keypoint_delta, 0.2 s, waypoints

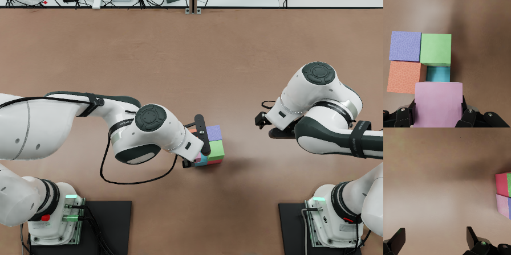R 290 841 330, 0 100 0, -100 0 1, 89. L -5 853 238, 26 96 3, 17 -2 -99, 59. Camera 1022, 0 93 36, 100 0 0

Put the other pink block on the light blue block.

R500500500504500500496500500 L516493497501497542518495463
